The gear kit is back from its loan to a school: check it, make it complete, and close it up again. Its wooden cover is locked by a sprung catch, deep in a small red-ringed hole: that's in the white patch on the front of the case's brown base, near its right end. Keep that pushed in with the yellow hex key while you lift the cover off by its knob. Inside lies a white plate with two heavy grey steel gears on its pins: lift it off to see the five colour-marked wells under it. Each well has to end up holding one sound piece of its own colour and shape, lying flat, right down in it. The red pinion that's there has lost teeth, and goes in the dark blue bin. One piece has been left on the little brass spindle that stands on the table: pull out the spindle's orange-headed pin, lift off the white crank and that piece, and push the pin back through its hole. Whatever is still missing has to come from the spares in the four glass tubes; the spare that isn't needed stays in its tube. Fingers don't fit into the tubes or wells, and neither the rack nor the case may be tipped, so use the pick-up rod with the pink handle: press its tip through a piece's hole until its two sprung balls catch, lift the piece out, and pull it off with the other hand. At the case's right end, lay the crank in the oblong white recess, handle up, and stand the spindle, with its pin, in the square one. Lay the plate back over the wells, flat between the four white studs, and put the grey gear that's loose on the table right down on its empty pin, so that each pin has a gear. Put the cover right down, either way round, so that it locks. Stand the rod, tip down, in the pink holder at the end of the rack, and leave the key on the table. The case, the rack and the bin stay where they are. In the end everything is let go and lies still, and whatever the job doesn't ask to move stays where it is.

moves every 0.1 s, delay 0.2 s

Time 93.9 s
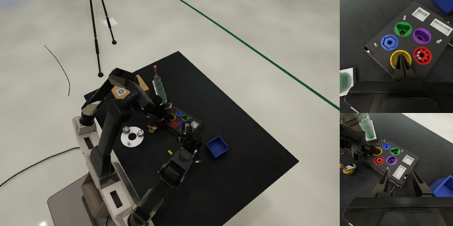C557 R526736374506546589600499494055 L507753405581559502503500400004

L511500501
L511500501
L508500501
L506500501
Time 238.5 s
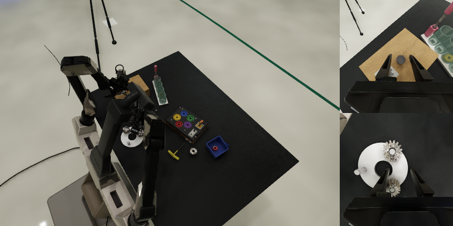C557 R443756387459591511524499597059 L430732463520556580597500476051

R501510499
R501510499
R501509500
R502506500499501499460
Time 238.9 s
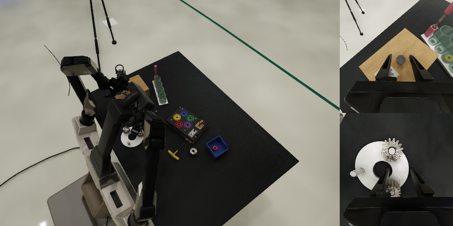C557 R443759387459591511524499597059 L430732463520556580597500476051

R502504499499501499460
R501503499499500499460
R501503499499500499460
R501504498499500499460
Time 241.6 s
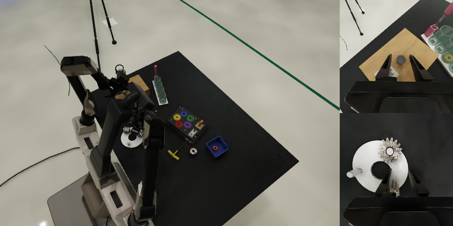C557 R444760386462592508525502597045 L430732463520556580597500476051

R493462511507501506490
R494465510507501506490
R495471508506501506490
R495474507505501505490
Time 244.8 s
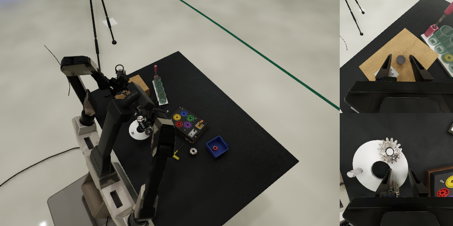C557 R468743388476592532583502556045 L430732463520556580597500476051

R535493506502515499490
R535493506502514499490
R537493505503514498490
R539494505503515499490
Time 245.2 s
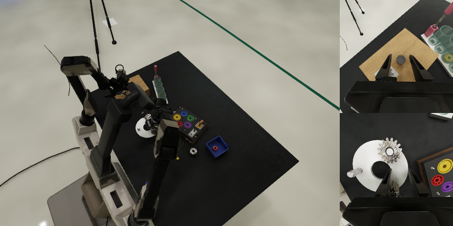C557 R479742389482592535592502540045 L430732463520556580597500476051

R535496504502514499490
R537496504502514499490
R539496504502515499490
R535497503501513498490
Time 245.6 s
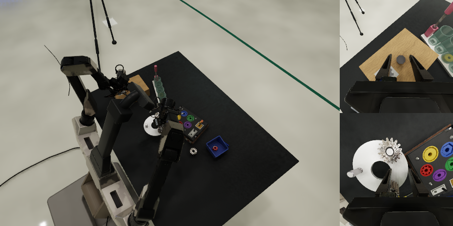C557 R491741389489592538597502524045 L430732463520556580597500476051

R536498503501515498490
R537500503501517499490
R531501504501512498490
R531500503501513498490
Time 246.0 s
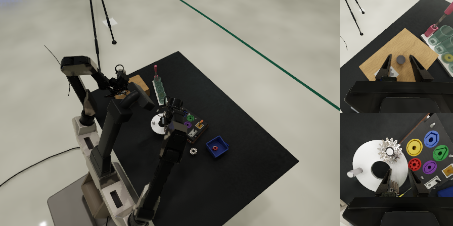C557 R503741390496592539600502505045 L430732463520556580597500476051

R532499503501517499490
R538499504502520497490
R537499504502520497490
R523498503502512498490
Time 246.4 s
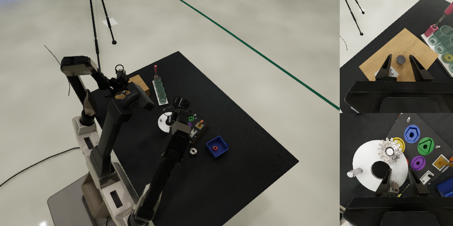C557 R514742390504592539599502485045 L430732463520556580597500476051

R521498502501512498490
R521498502501515498490
R521498503502513497490
R519498502501512497490
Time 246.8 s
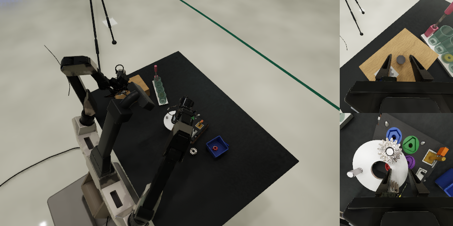C557 R521742390511592537594502466045 L430732463520556580597500476051

R517497502501513497490
R517497503502512497490
R514497502502509498490
R515497501501510497490
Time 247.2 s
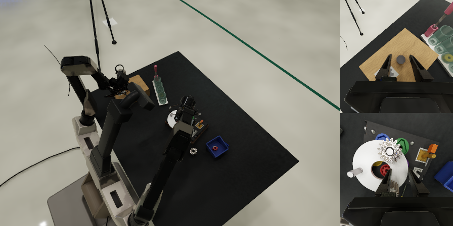C557 R525742391518592535587501451045 L430732463520556580597500476051

R516497501501512497490
R516497502502513497490
R513497501501509497490
R511496501501505497490
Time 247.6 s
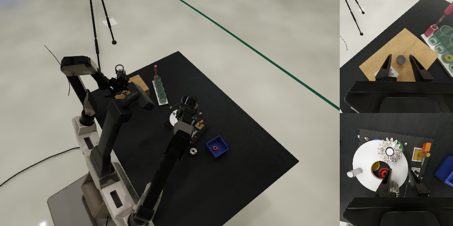C557 R528743391523592532580501440045 L430732463520556580597500476051

R509496501501503498490
R509496501502502498490
R509496501502502497490
R509495500502502497490
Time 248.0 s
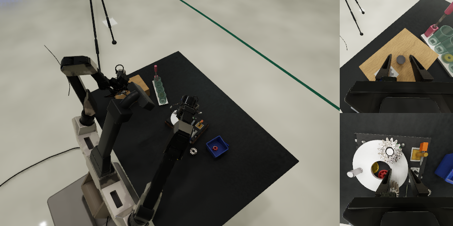C557 R529743391524592531578501437045 L430732463520556580597500476051

R507494500501502498490
R505495500
R502498501
hold
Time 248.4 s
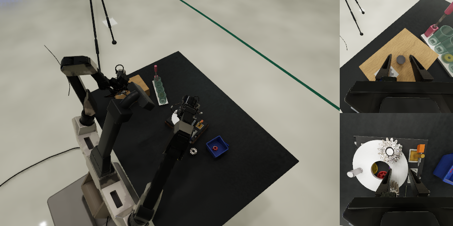C557 R531742391526591531577500436045 L430732463520556580597500476051

hold
R500504503
R501507505499499501490
R501510506
R501512505
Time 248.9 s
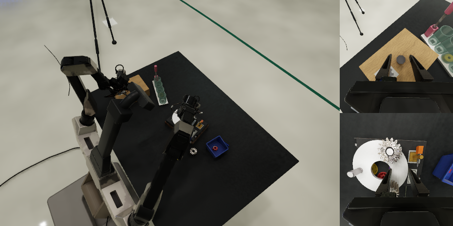C557 R531742392527591532576500436045 L430732463520556580597500476051

R499512503498499501490
R499510502
R500506500
R500506500499500501490
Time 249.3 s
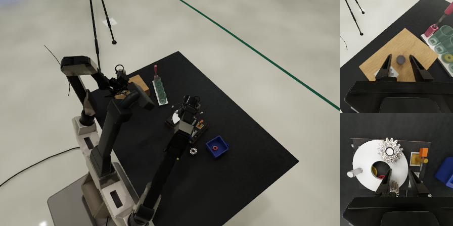C557 R532746393526592530577500436045 L430732463520556580597500476051

R499506500
R499506500
R498507500
R499506499499499501490
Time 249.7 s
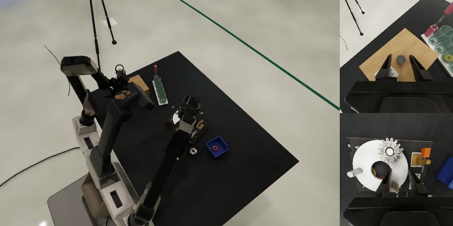C557 R532748393526592530577499436045 L430732463520556580597500476051

R500504499
R500504499
R500504499
R500504499
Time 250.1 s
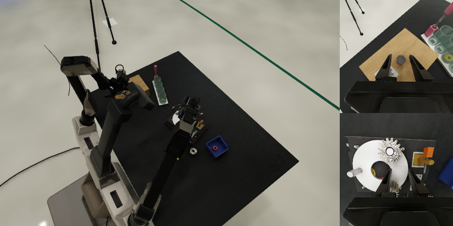C557 R531749393525592530577500436045 L430732463520556580597500476051

R500503499
R500503499
R500503499
R500503499
R500503499
R500502499
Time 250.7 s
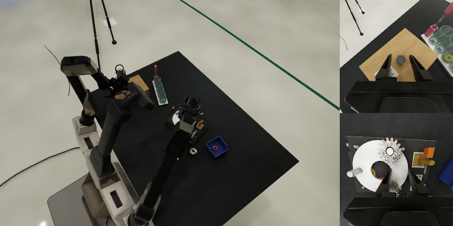C557 R532749393524592530577500436045 L430732463520556580597500476051

R500502499
R500502499
R500502499
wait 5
R499501499500500500514
R499501499500500500513
R500501499500500500511
R498503498
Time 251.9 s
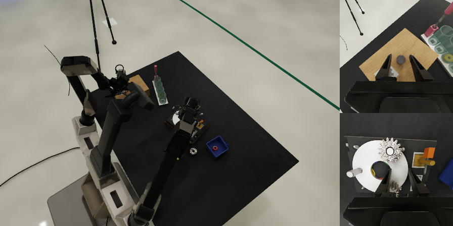C557 R532749394525592531577501436051 L430732463520556580597500476051

R497504498
R497503499
R498502499
R499502499
hold
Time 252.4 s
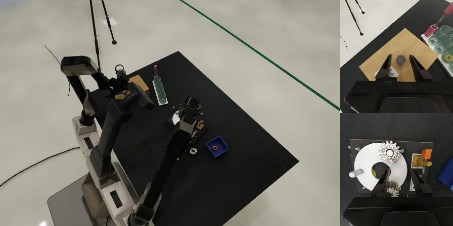C557 R532748394525592531577501436057 L430732463520556580597500476051

R499491500501500499500
R498482500502500498500
R499471501506500496500
R501464502509500493500
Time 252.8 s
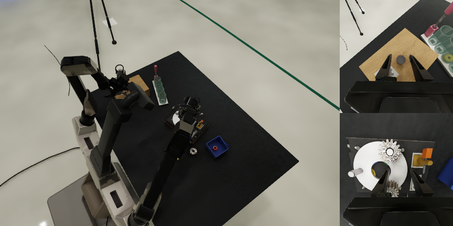C557 R532748394526592531577500436057 L430732463520556580597500476051

R503471486509499494513
R503480471507497496513
R505486464504498497507
R506486464505498497500
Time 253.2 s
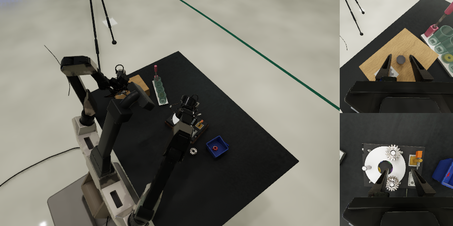C557 R531739392531586540578501438066 L430732463520556580597500476051

R504488463505497497500
R504490465504498497500
R504493466505498497500
R504498464505497497500
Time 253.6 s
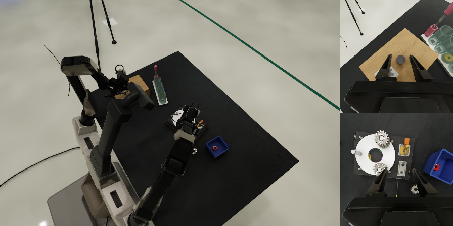C557 R532736378532583545581500442069 L430732463520556580597500476051

R504501465504497497500
R504506468505497497500
R503511469505497497500
R502515470503498497500
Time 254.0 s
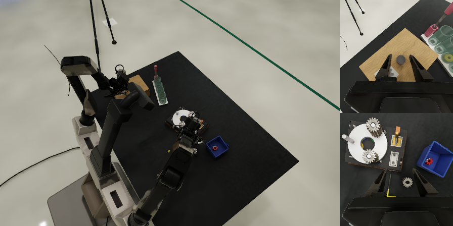C557 R533737366532579552584501446069 L430732463520556580597500476051

R502508482
R502508487502500499500
R502508489503499499500
R501511487501499499500
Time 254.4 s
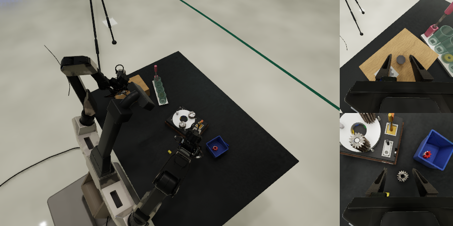C557 R534741357533576556586501449069 L430732463520556580597500476051

R501509489
R501507492501499499500
R501506494
R501505494501499499500
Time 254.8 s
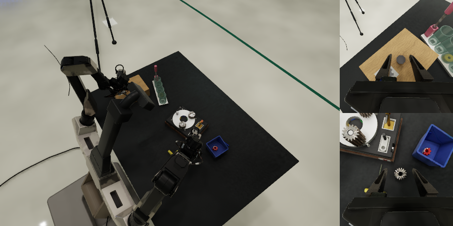C557 R534745353533574559587501450069 L430732463520556580597500476051

R501505494
R500506494
R500504496
R501502498
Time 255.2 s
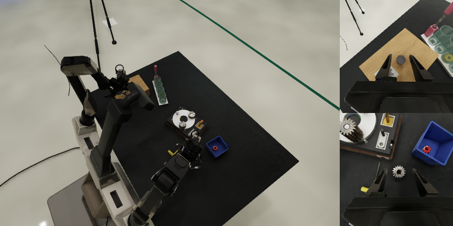C557 R534747350533573560587500451069 L430732463520556580597500476051

hold
hold
hold
hold
